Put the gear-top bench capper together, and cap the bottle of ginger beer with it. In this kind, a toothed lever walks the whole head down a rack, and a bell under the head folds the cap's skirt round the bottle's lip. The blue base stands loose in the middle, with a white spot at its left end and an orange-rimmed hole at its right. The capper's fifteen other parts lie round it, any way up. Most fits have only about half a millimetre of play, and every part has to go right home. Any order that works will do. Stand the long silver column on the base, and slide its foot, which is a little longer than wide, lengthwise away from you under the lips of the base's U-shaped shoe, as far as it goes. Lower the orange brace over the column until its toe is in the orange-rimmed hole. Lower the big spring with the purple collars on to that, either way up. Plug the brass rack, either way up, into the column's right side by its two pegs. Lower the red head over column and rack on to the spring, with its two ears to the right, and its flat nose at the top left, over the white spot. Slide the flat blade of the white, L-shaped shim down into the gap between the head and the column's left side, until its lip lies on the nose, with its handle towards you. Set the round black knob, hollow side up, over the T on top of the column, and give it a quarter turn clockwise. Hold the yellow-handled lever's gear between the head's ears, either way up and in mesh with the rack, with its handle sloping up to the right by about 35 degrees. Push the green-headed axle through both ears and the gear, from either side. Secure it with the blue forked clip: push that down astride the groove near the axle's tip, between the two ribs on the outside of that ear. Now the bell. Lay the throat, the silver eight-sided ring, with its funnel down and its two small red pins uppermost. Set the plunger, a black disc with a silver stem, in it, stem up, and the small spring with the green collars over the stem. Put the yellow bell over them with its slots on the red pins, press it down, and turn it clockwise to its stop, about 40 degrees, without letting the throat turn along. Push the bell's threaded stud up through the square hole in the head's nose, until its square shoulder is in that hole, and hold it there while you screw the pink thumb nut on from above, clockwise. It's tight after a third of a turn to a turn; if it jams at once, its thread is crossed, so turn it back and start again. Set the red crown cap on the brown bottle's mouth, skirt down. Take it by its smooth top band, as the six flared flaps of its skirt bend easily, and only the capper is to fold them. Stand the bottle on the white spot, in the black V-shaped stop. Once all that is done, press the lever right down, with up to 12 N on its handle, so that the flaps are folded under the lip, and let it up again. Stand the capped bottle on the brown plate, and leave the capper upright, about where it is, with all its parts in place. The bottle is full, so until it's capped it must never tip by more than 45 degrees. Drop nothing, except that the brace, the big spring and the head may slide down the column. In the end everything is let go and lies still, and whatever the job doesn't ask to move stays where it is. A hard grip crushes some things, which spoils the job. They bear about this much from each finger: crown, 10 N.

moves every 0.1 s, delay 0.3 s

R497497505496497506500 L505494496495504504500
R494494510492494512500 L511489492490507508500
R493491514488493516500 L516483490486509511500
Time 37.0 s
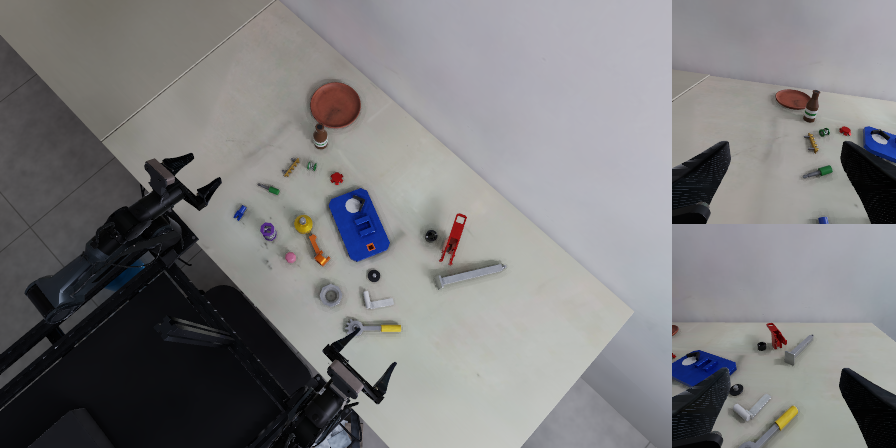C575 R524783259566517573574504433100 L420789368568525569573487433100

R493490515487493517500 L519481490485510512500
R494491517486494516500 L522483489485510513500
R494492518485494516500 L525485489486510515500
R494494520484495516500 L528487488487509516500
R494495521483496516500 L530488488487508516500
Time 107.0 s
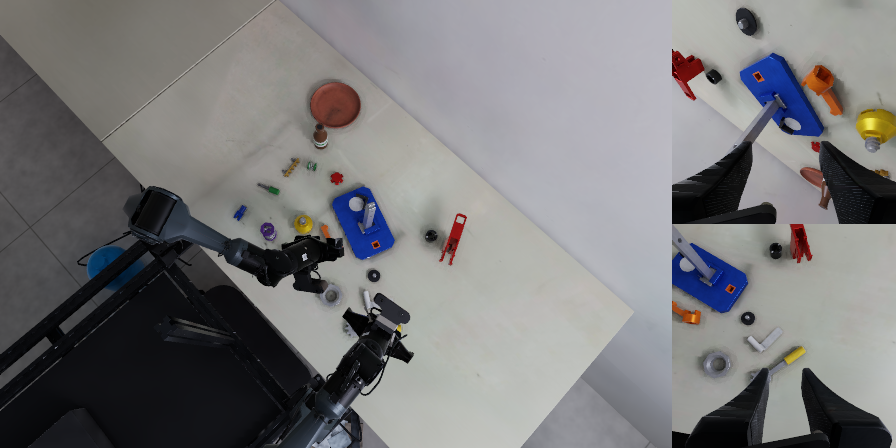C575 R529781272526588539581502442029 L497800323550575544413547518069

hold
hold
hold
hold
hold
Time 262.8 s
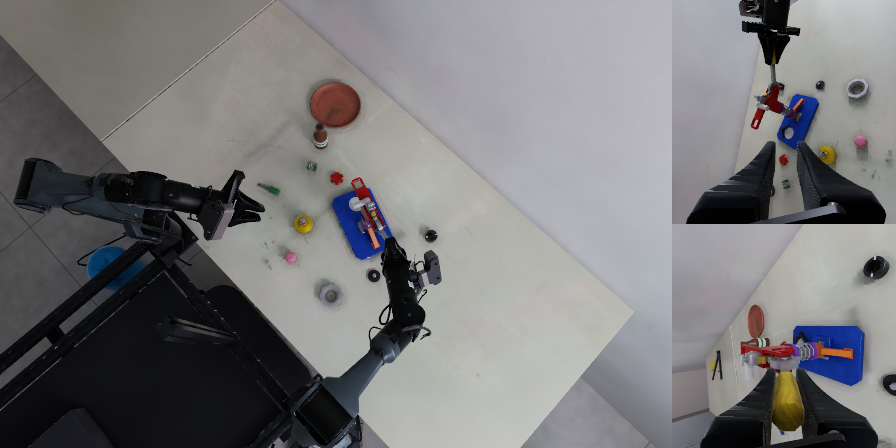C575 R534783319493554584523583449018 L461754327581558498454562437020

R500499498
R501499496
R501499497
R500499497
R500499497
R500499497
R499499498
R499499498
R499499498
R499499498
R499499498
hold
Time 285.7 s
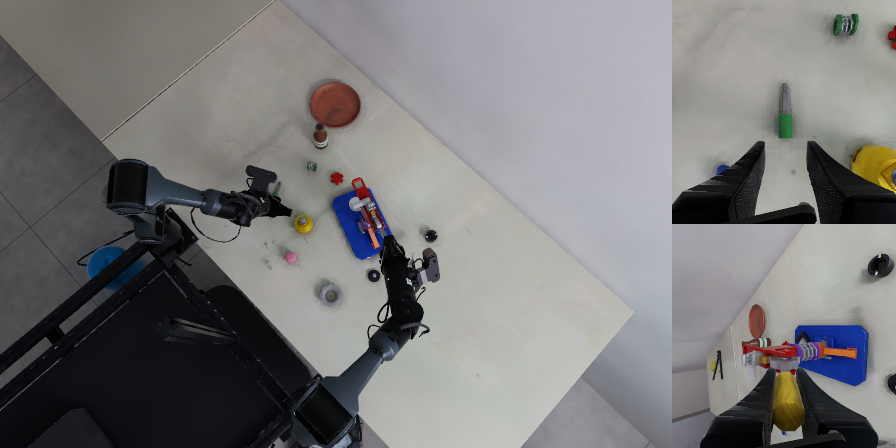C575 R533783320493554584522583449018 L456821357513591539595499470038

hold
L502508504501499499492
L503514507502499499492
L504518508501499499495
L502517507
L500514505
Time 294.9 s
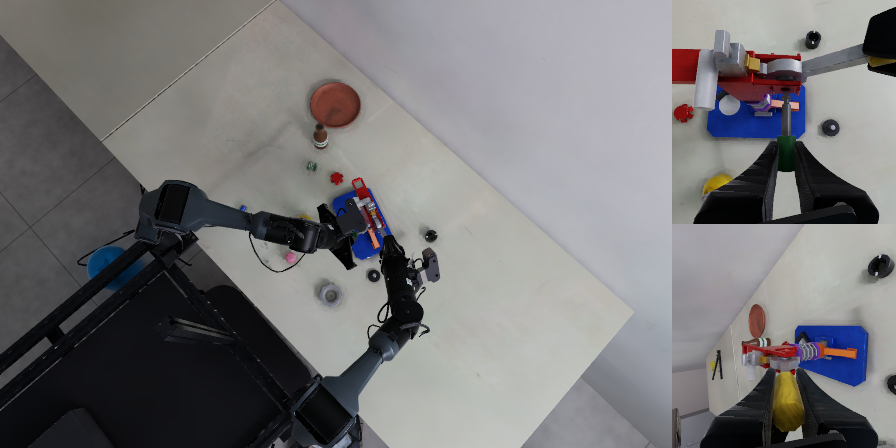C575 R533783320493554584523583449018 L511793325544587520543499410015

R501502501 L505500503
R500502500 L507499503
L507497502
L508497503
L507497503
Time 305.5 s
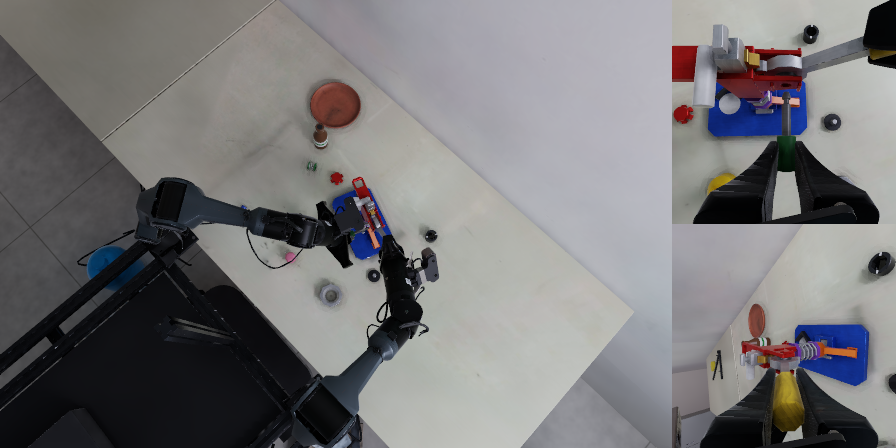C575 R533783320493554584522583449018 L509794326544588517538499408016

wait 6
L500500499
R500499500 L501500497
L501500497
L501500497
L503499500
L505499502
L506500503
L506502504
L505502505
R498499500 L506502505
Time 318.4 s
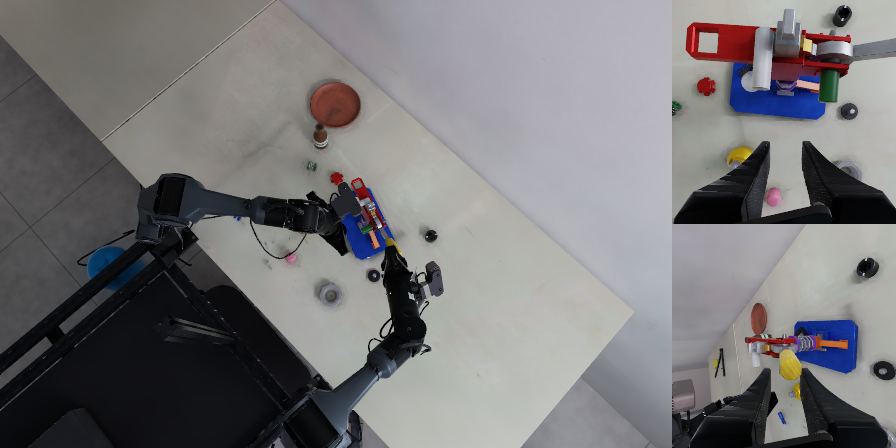C575 R534777311493554584522583449026 L501791332528594516550500413029

L467515514492493506505
L466516514492494506505
L467515513493494506500
L466516513493494506500
L465517514492493506500
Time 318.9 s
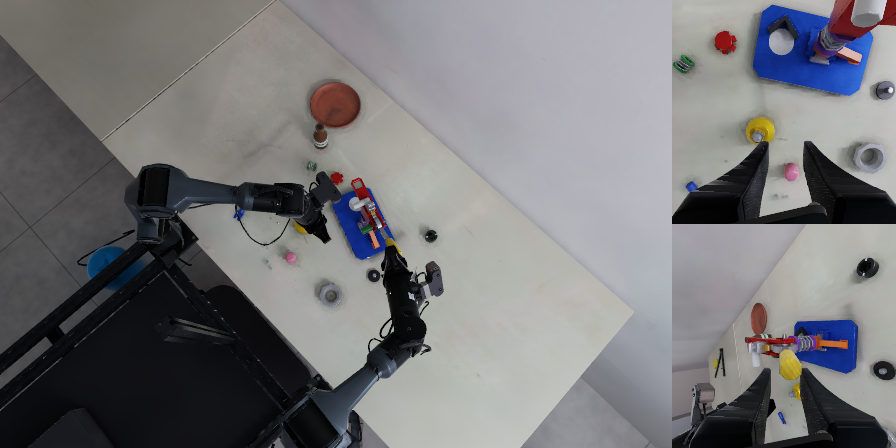C575 R534777311493554584522583449026 L487798338517598509559498419033

L467516513492494506500
L466516513492494506506
L465516513492494506506
L467515512493494506500
L466516512493493506500
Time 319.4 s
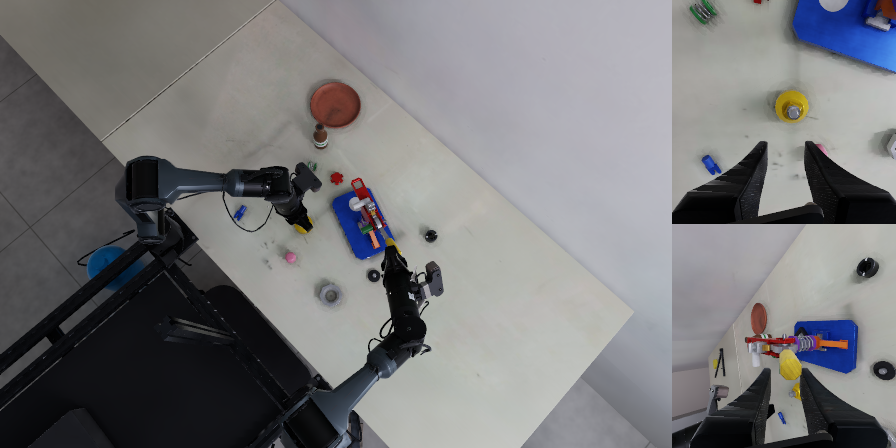C575 R534777311493554584522583449026 L473804343506600501566497425035

L464517513492493507500
L466516512493493506500
L465517512493493506500
L465516511493494507500
L467515510493494506500
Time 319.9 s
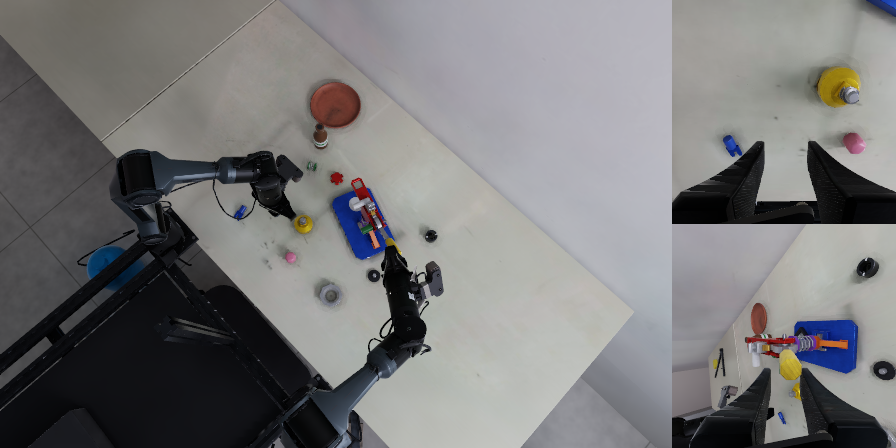C575 R534777311493554584522583449026 L459811349495600491572498431039

L477511506495496504500
L480510505495496503500
L482510505496496503500
L482510504496496503500
L484510503496497503500
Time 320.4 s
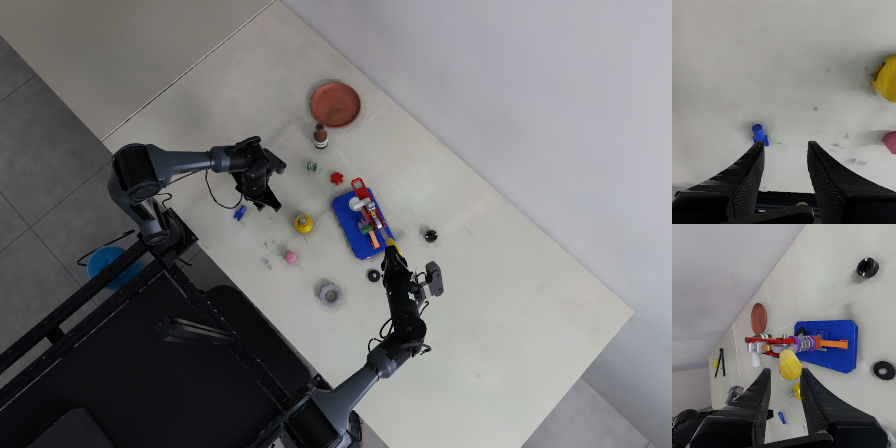C575 R534777311493554584522583449026 L447816354488598484577499437039

L486509502496497503500
L488508501497497503500
L488508501497497502500
L488508500497497502500
L488508501497498502500
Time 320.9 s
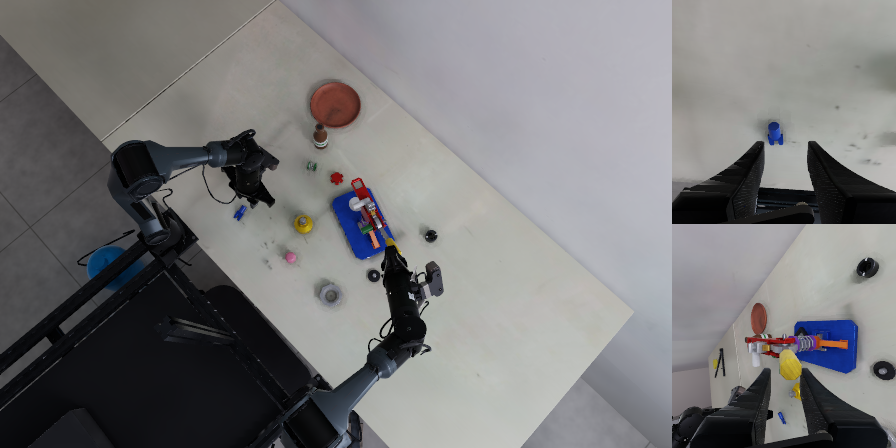C575 R534777311493554584522583449026 L442818356485597480579499439039

L490507500497498502500
L493505499498498502500
L495504498
L495504497
L495504497
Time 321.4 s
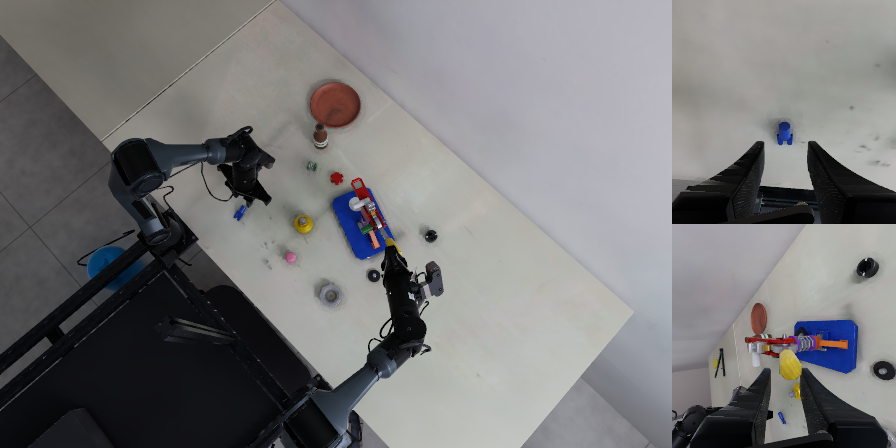C575 R534777311493554584522583449026 L439820357484596478580500441039

L495504498
L497503498
L499502499
hold
hold
hold
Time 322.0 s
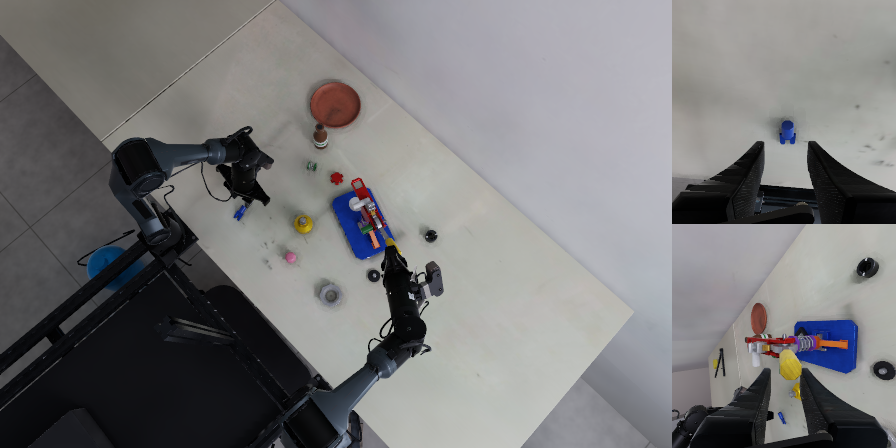C575 R534777311493554584522583449026 L438821357483596477581500441039

hold
L499508497500500500489
L498515495500499500489
L498518494500499500494
L499516495
L500512496
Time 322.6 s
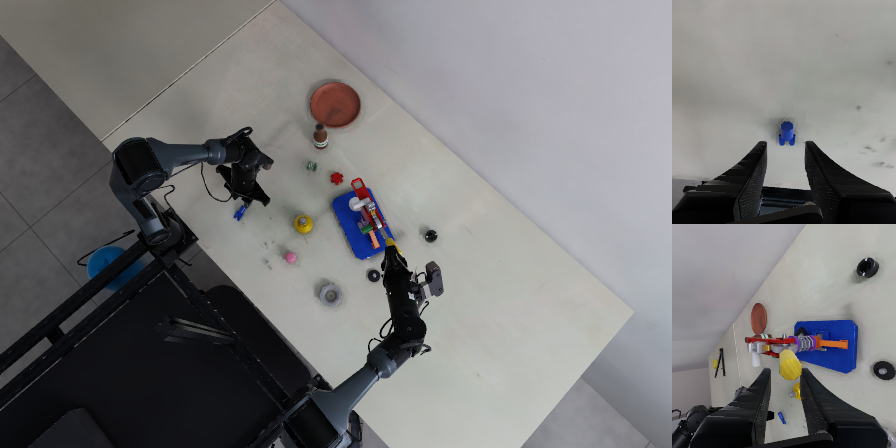C575 R534777311493554584522583449026 L437822356483596476581500442032

L501510496
L501509496
L500507497
L500507497
L500507496
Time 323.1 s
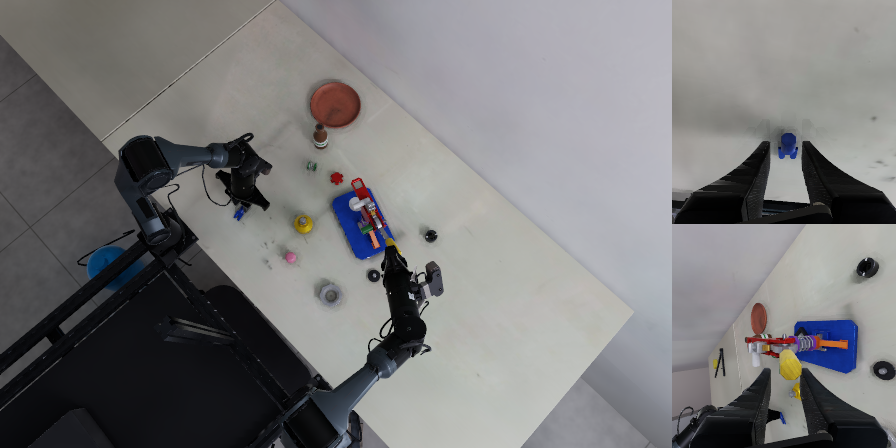C575 R534777311493554584522583449026 L436828355483596476582500443029

L500507496
L500505497
L501502498
L501501498
hold
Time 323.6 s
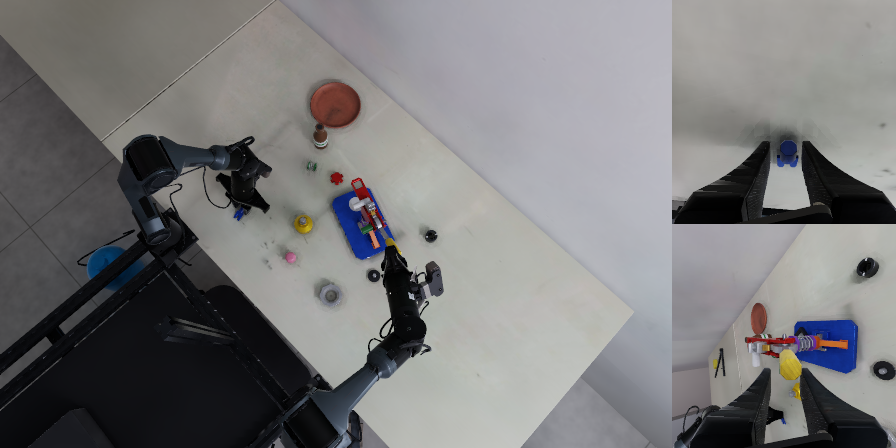C575 R534777311493554584522583449026 L436831354483596476583500444029

hold
hold
hold
L500500499500501500471
L500500500500501500471
L500500500500500500486
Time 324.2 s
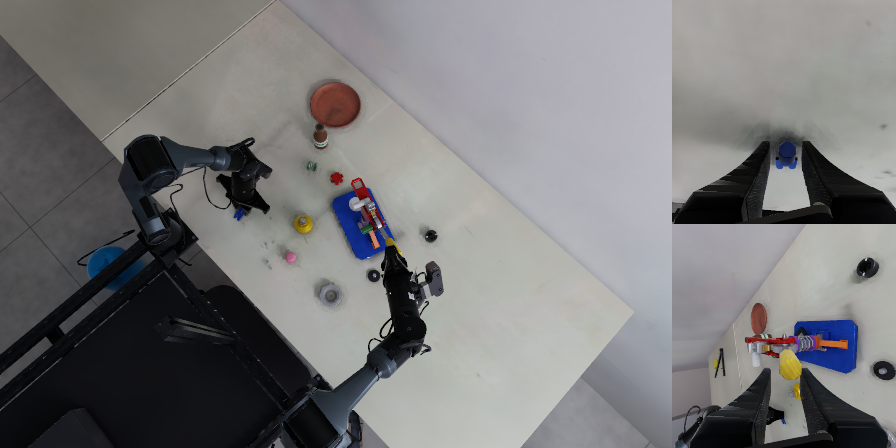C575 R534777311493554584522583449026 L436832354483596476582500443029

L500500500500500500488
L500500500500500500488
L500500500500500500488
L499495501
L499490502
L499478501
L499466501
L500471503
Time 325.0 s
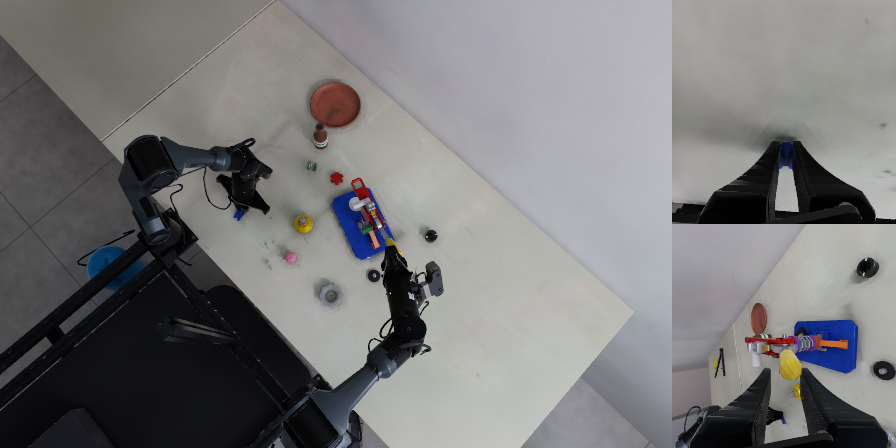C575 R534777311493554584522583449026 L436831354483596476582500443013

L500482504
L500491504
L501494505
L501494505
L502494505
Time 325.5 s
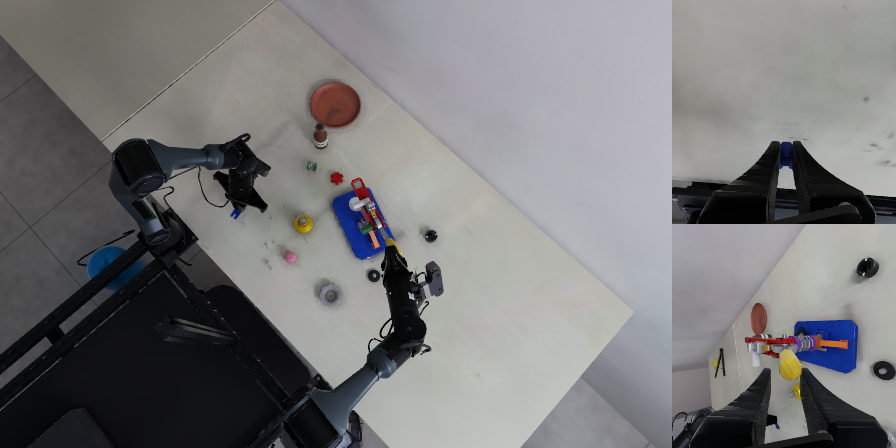C575 R534777311493554584522583449026 L436824353483595474582499442013

L501496504
L501498503
hold
hold
hold
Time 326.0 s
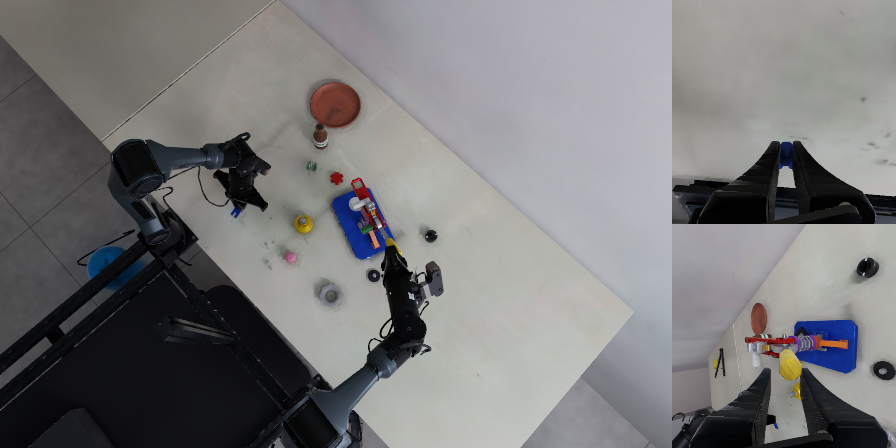C575 R534777311493554584522583449026 L436823353483595475582500442013

hold
L502500500500508499490
L505500500500516499490
L506500500500522500490
L507501499500525500490
L506502498499525501490
L506503498499526501490
L506503498499526501490
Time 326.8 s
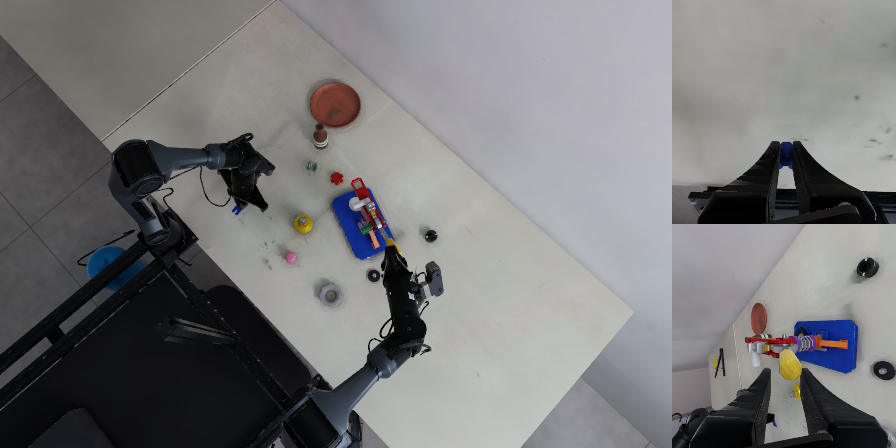C575 R534777311493554584522583449026 L438822355482596479573499432013

L506503498500526501490
L506503498500526502490
L506503498500526502490
L506503498499526501490
L506503498499526501490
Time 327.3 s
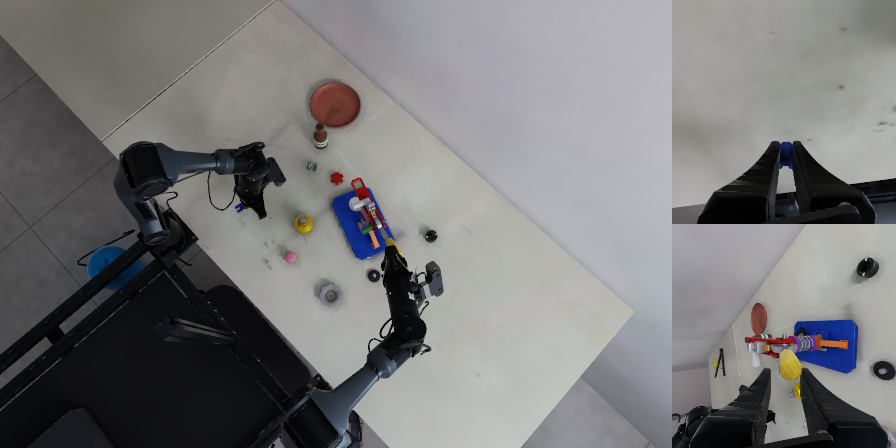C575 R534777311493554584522583449026 L441822355476596487546499411013

L506503498499526501490
L506503499500526502490
L507504499500526502490
L507504499500525501490
L507503498499525501490
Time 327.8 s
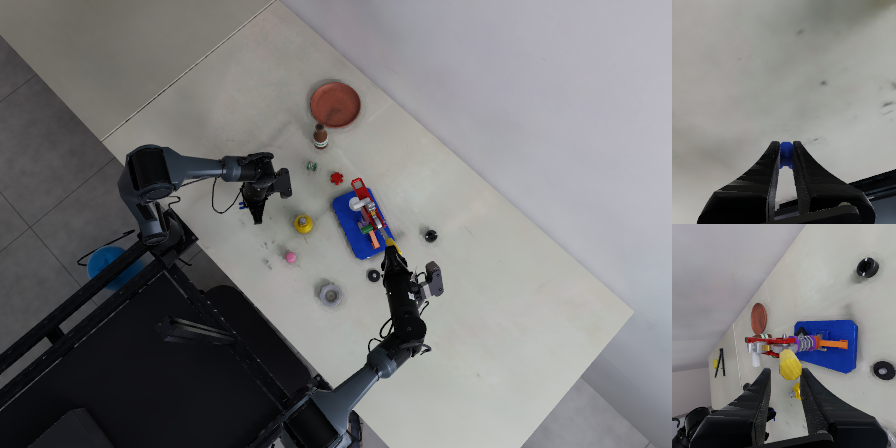C575 R534777311493554584522583449026 L444822355473596496514500401013

L508503498499526501490
L509504499500526501490
L509504499500526500490
L510504499500526500490
L511504499500526500490
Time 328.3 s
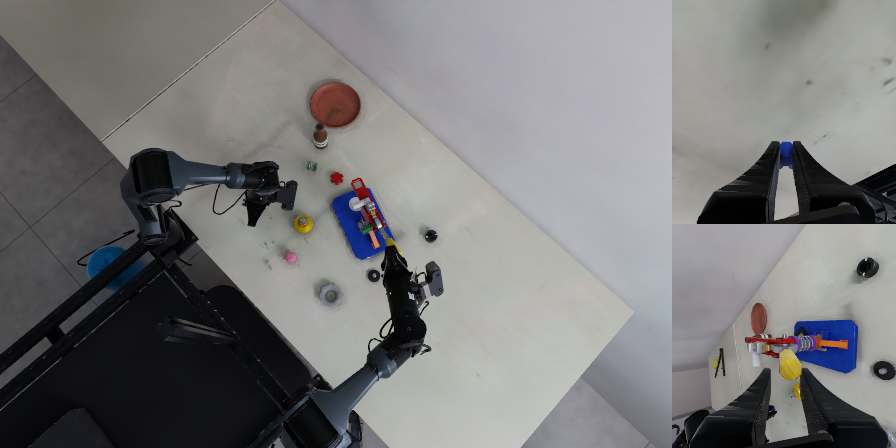C575 R534777311493554584522583449026 L446822355472596505481499402013

L511504499500526500490
L511504499500527499490
L511504499500527499490
L510504498500527499490
L509504498500526500490
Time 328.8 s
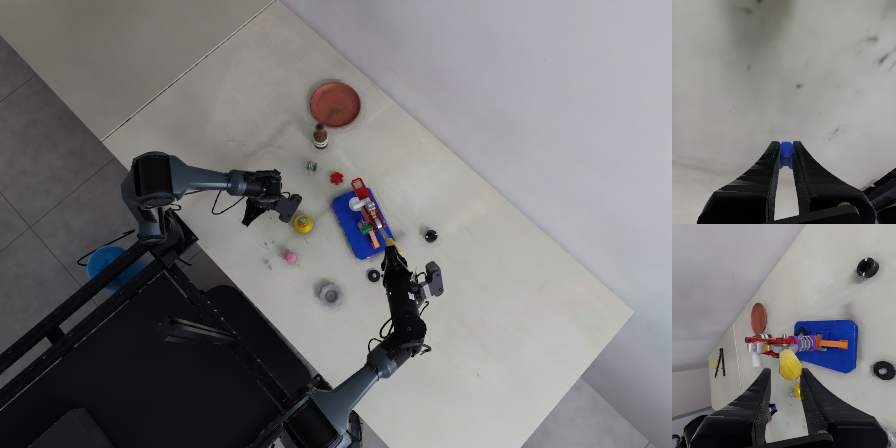C575 R534777311493554584522583449026 L449822355475596514450500414013

L508504498499526500490
L507504497499526501490
L507504497500527500490
L507504497500527500490
L507503497500527500490
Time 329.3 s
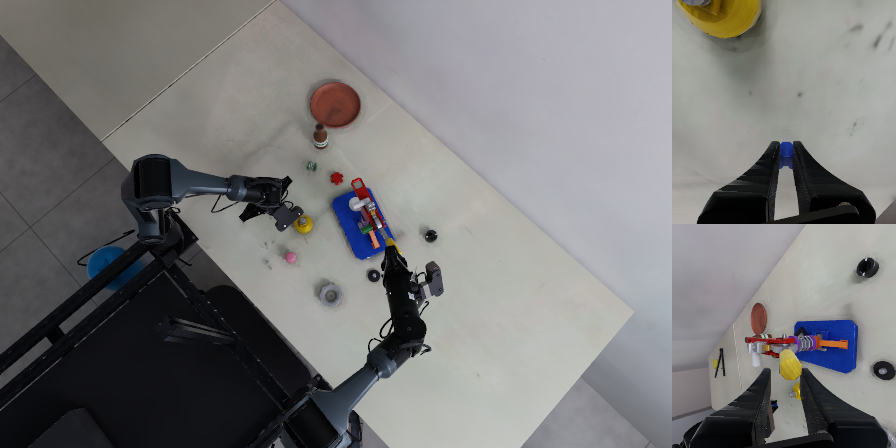C575 R534777311493554584522583449026 L453822355482596521424500435013

L507503497500526500490
L507503497500526500490
L505509497500519500490
L502513497500511501490
L500515496500506501490
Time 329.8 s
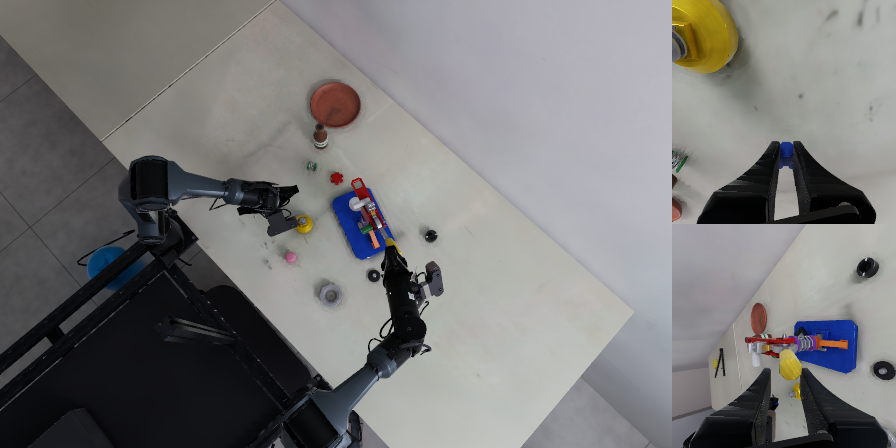C575 R534777311493554584522583449026 L456822356491596526407501464013

L498516496499504501490
L498517496
L498516496
L498516497
L497514497
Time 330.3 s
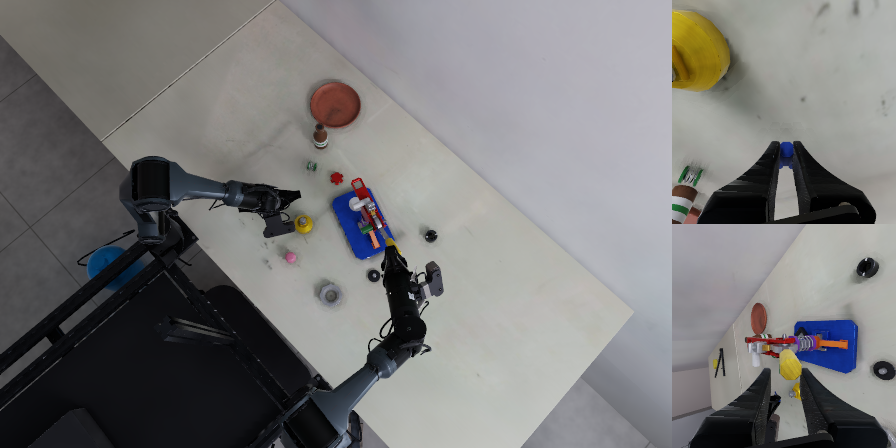C575 R534777311493554584522583449026 L458825356494596527403501476013

L497512497
L497509497
L497508497
L496507497
L496507497
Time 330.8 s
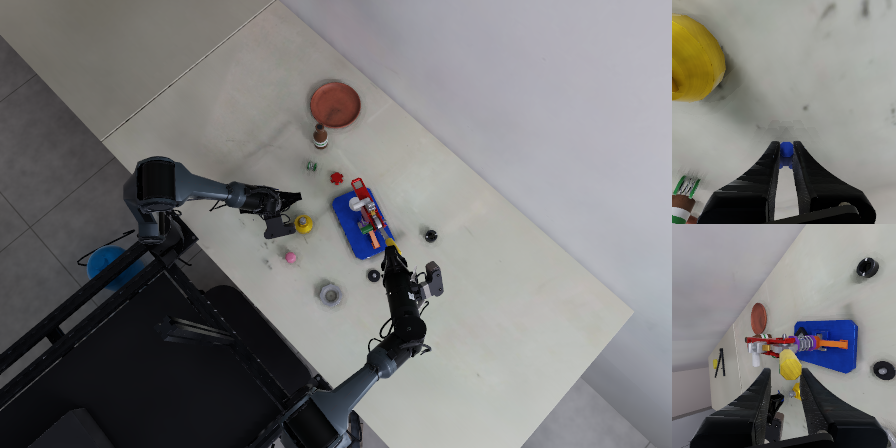C575 R534777311493554584522583449026 L458828356495596527403501476013

L497506497
L499503497
L500501498
hold
hold
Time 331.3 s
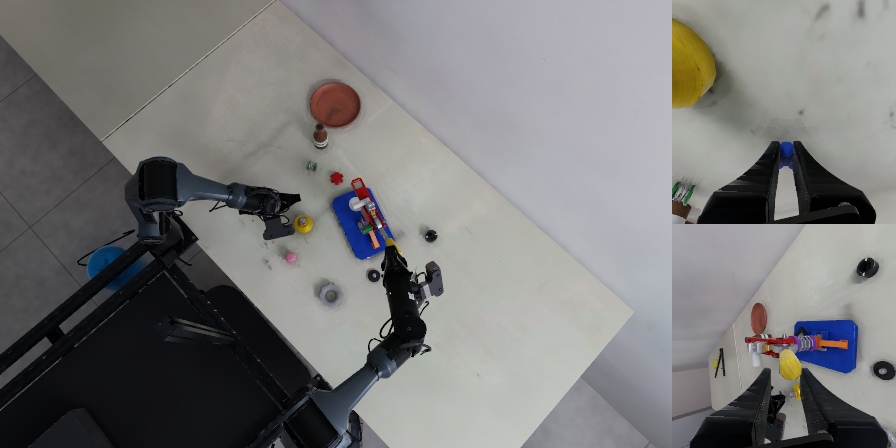C575 R534777311493554584522583449026 L457829355494596527403500477013

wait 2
L500503500
L500505500
L500507500
L500507500
L500504500500500500514
L500502500500500500511
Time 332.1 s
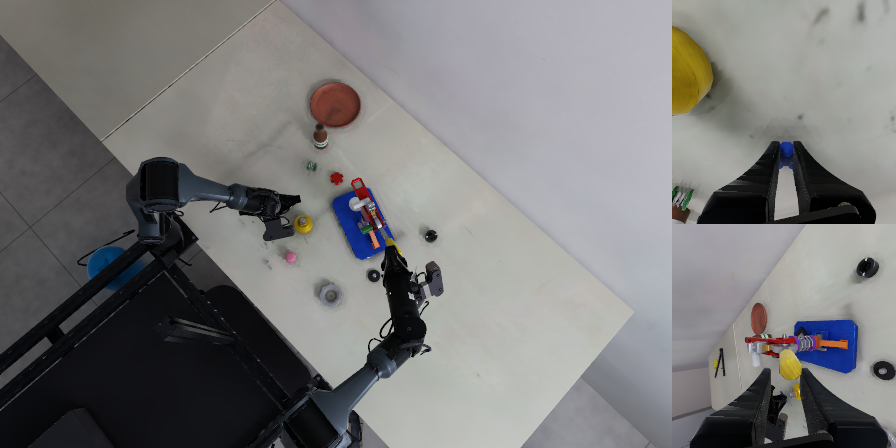C575 R534777311493554584522583449026 L457830355494596527403500477013

L500501500500500500507
hold
hold
hold
L500491498
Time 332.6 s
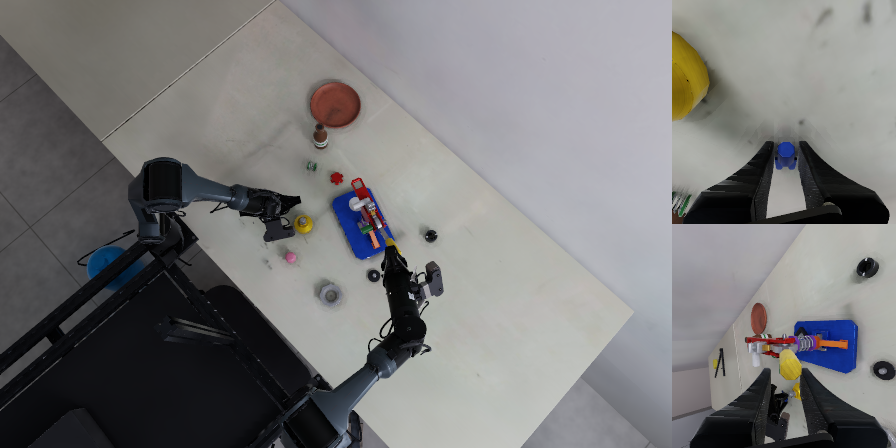C575 R534777311493554584522583449026 L457832355494596527403500478023

L501481495
L502473493
L503467492
L503475494
L503485496
L502492498
L502493498
L503494498
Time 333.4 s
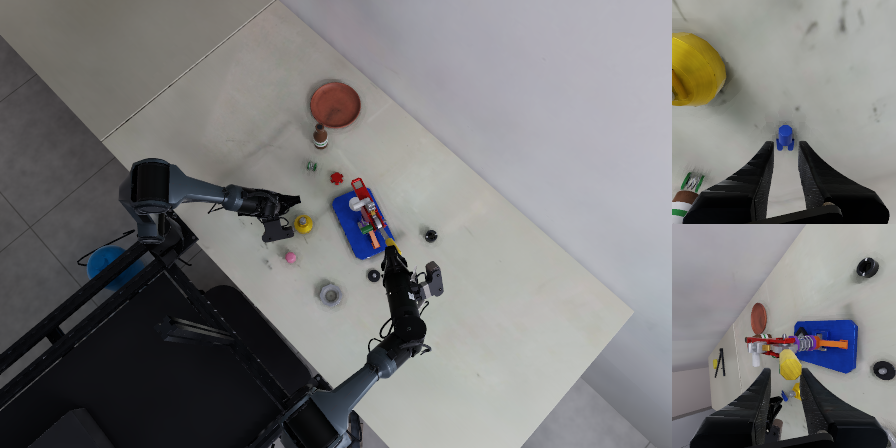C575 R534777311493554584522583449026 L457824353494596528402500478023

L503494498
L502495498
L501496499
hold
hold
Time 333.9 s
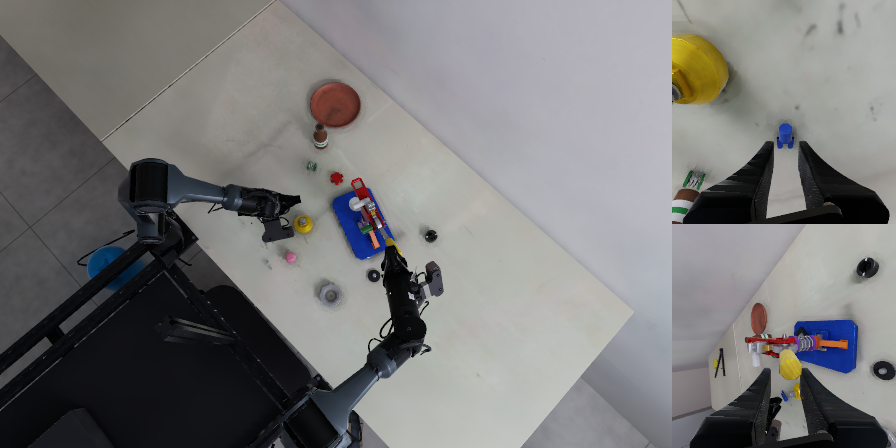C575 R534777311493554584522583449026 L457823352494596527403500478023

hold
hold
R486505501499494495500 L496493504499492497500
R472509501498488489500 L492486507497485493500
R461513503497484485500 L489481509496480491500
R459515505497483483500 L485481511495477491500
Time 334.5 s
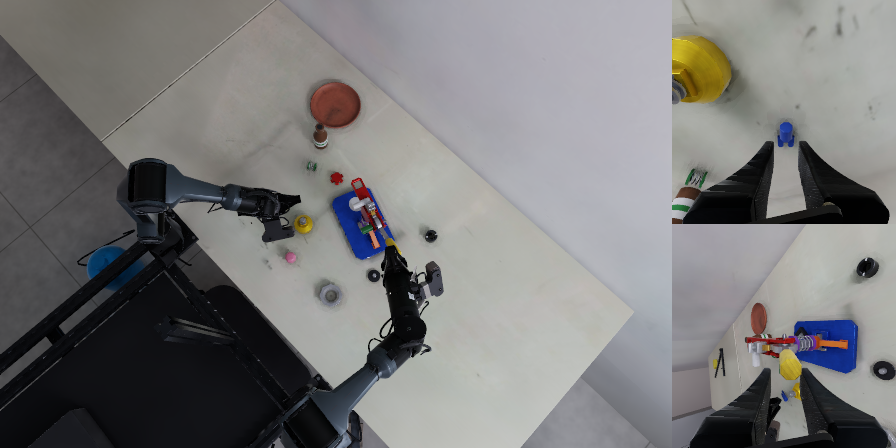C575 R533778311493554584523583449026 L458822352494596527403500478023

R474511504498489487500 L486490508497483495500
R477512505499490487500 L485490508497483495500
R473514507498488485500 L485488509496481494500
R479511506498491488500 L487491507496484496500
R476512508498490487500 L487491507496484495500
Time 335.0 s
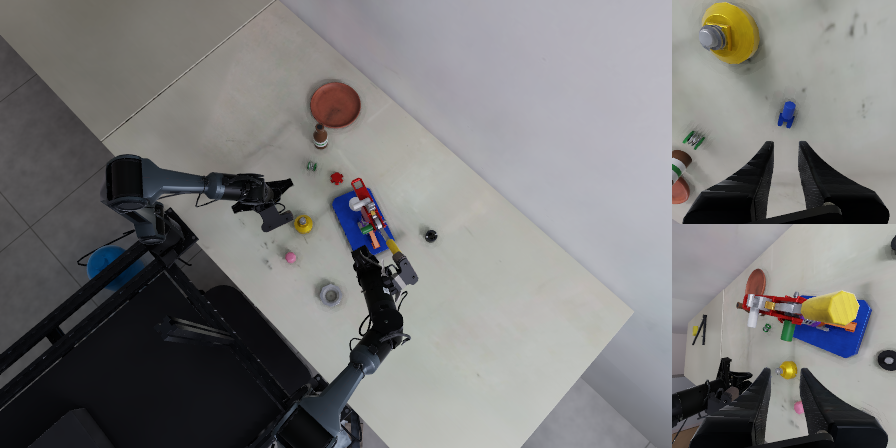C575 R518782313484558580546576454026 L456814355501598522411511456023

R473514510498488486500 L486489508496482494500
R478512509499490488500 L487491507497485495500
R477515511498490488500 L487490507496484495500
R474520513497489487500 L486489508496482494500
R478519512497491488500 L488491507496484495500
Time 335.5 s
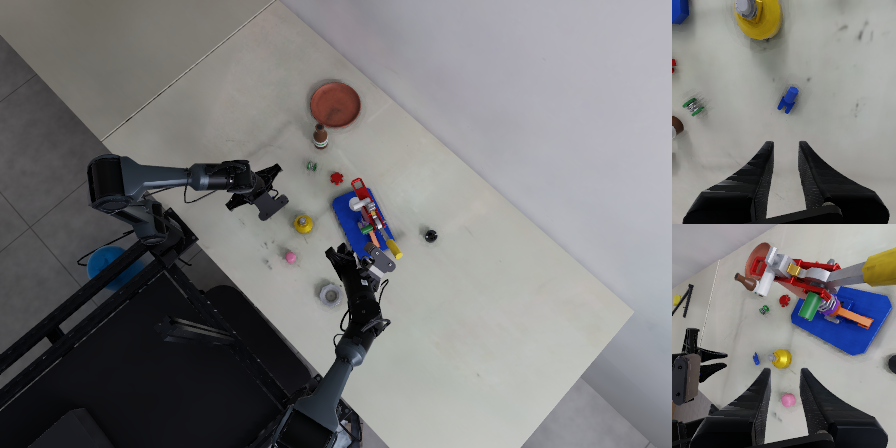C575 R506787316481563576565566462026 L452807358507598518423517438023

R477519514498490487500 L488491507496483495500
R475520517498488486500 L487489507496482494500
R479517516498490488500 L488491506496484495500
R478516519499489487504 L488490507496484495500
R476516523500489487500 L488490507496483494500
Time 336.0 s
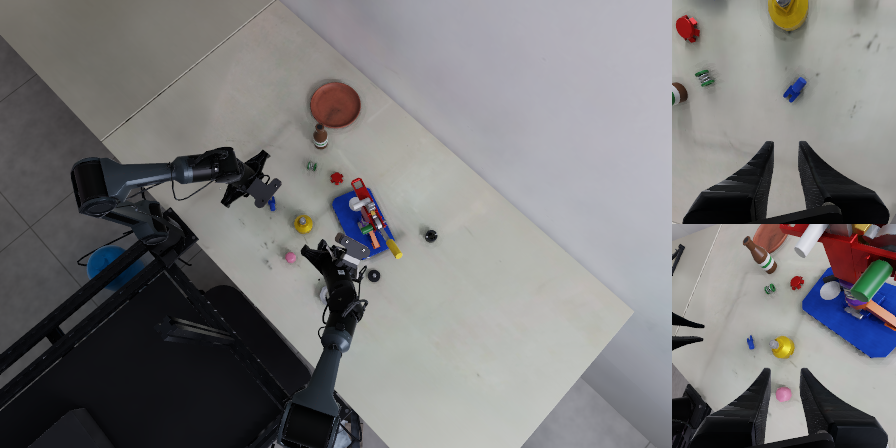C575 R495793320479568570579554471026 L449801361512598516439520423023

R479514522500491488500 L489491507496484495500
R477515524500491488500 L489490507496483494500
R476516526500490488500 L489489508495482494500
R478515526500491489500 L490488507496483494500
R477516527500490489500 L491487508496483493500
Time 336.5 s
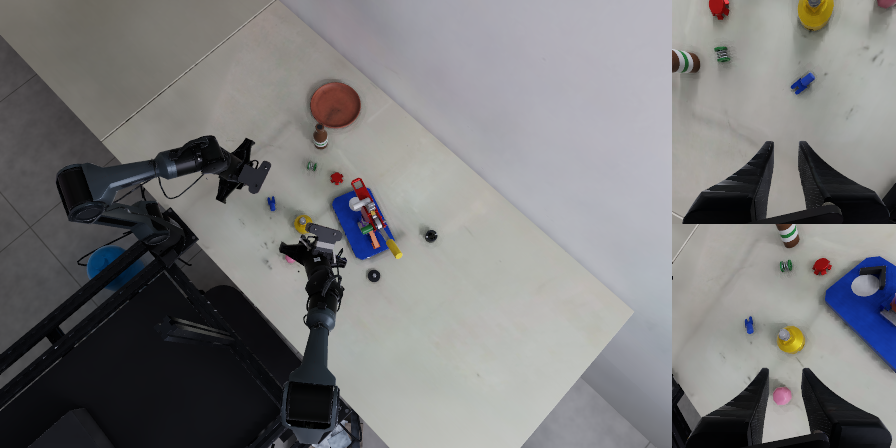C575 R483801325479574564591539486029 L445796364517597514458521412023

R475517528500490488500 L492484509496482492500
R479514525501491490500 L493486509497484493500
R478515527501491490500 L493486508497484493500
R475516529501490489500 L493485509497483492500
R476516530501491490500 L493485509497484492500
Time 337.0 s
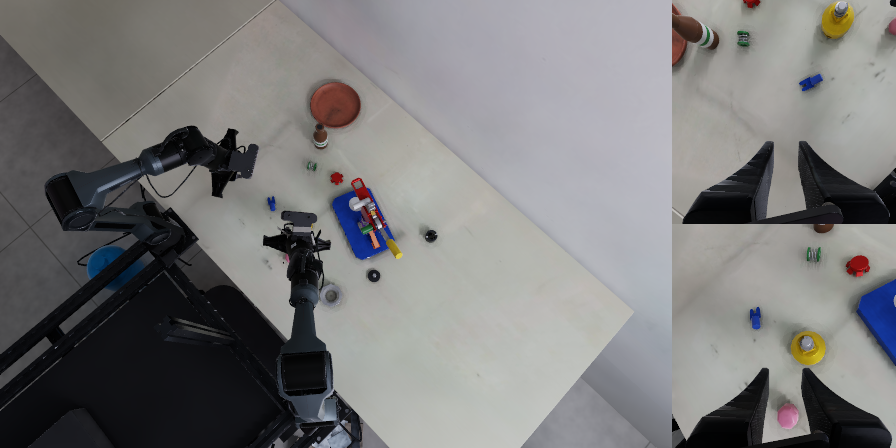C575 R473810333481579558597524500029 L441790366523596514480518404023

R474518529500490490500 L493485509496484492500
R473520529499489489500 L493486509496484493500
R473520529499489489500 L493485509496483493500
R482513520500493493500 L496490507498488495500
R490506511500497497500 L494487508497485493500
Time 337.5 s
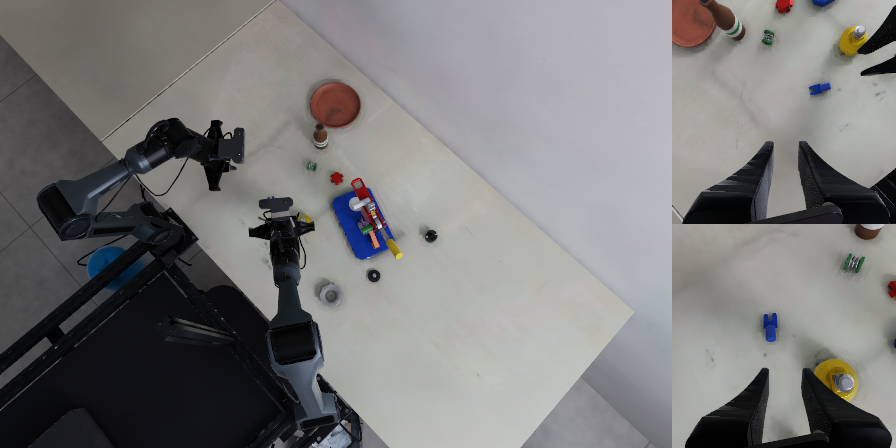C575 R463818343484583554599509514029 L438784369529594515501515401023

R496501506 L492483510496481492500
R498499505 L491480511496479490500
R498499505 L491481511496480491500
R498499505 L493485509497483492500
R498499504 L496491507498489495500
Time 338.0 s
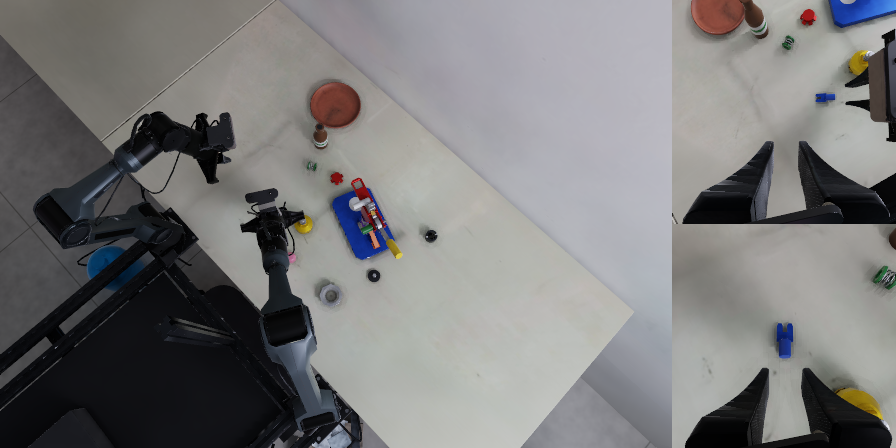C575 R458822348487585551597502522029 L435779372534592517523510403023

R498499503 L496492506498490496500
R498500502 L496492506498491496500
L496491506498490495500
L497492506498491495500
L497492507498491495500
